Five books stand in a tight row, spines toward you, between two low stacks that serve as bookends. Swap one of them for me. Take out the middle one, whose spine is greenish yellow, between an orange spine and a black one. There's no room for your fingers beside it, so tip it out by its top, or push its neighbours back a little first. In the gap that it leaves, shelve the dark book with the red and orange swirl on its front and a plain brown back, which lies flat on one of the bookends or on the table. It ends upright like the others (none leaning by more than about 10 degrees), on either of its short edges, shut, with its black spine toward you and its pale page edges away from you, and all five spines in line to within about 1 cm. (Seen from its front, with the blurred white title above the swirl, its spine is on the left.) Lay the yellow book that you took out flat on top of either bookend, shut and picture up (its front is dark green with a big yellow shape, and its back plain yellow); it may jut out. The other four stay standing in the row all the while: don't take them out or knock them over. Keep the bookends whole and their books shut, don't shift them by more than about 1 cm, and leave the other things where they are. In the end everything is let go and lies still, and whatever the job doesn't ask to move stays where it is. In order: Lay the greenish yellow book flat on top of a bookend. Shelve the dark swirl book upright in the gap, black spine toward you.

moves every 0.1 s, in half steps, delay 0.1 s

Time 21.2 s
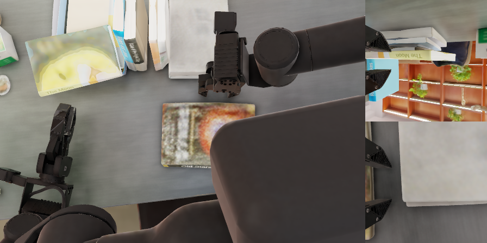C581 R525722304501600498600499496054e602625301 L433703291518499598499400499031e413629187

R490514497502502500500 L532482450
R489516493 L540480438502502498500
R493512493502500500500 L527488459
R494504487 L525494459
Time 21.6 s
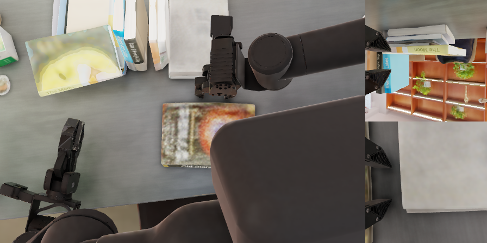C581 R523724303501600500600499495054e600627301 L439700282519497598498400498031e415625181

R495500475e496496503 L533492446
R494498465e494496503 L541494433
R495498477 L526498455
R495498479 L526506457
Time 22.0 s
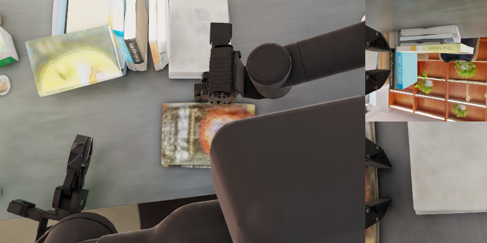C581 R523725300501600501600499495054e600627301 L445699272519497598498400498031e418623177

R495498473 L531508445
R495498463 L537516432e539500459
R496500471 L522512456e532500468
R496500471 L517514458498496500500
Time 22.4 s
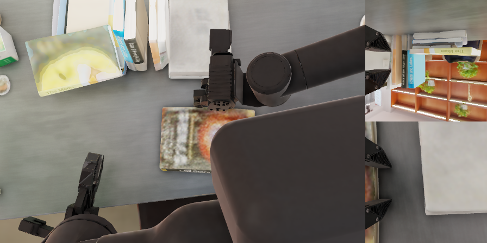C581 R522725296501600501600499495054e599628301 L452700262519497598498400498031e422623171

R496498469 L527516449
R495498461e492498503 L536526434496496500500
R496500471e491492507 L522518456
R497498475 L523516459498498502500
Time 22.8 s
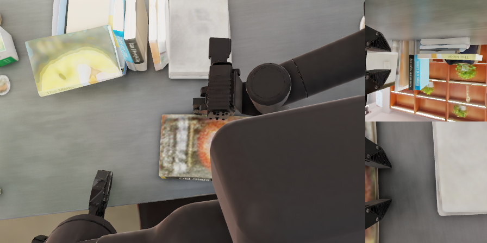C581 R522725291501600501600499495054e598629300 L457704253517498598498400499031e429624167

R495498473 L529518447
R494498465 L538524438500496500500
R496500471 L523516461e536510482
R498500471 L525512461
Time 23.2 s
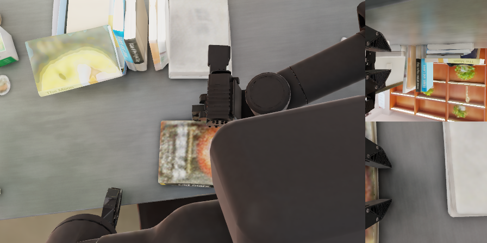C581 R522725287501600501600499495054e597629301 L462707243516499599499400499031e435626163

R498498469 L531512449
R497498461e485498504 L540516438
R498500471e485492508 L527510461
R497498475 L529508461
